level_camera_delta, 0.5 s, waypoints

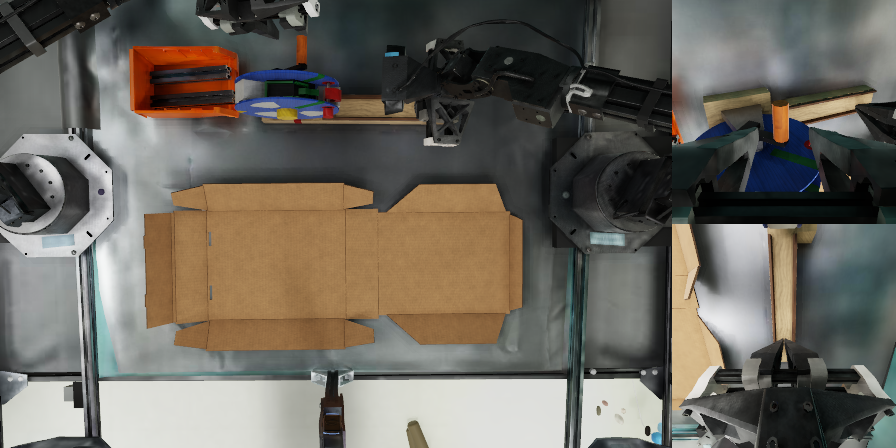R 149 809 165, -25 97 1, 1 0 100, 0. L -58 680 242, 37 92 -11, 93 -37 -2, 37. Camera 864, 1 100 -3, 100 -1 0

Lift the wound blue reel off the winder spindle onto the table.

R500500500500500500500 L450490500528515507516
